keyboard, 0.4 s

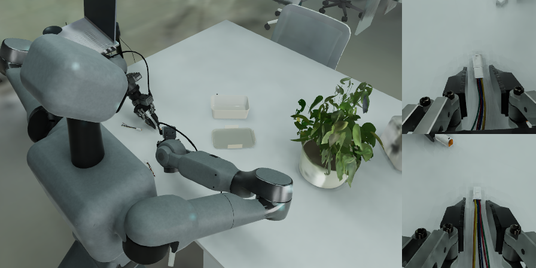R -132 984 899, -10 67 74, 99 0 13, 23. L -196 982 1003, 49 82 -30, -53 1 -85, 22. Camera 999, 0 72 70, 100 0 0

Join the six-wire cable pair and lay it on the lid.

R> f4 w3 x1 L> d1 f4 s1 x1
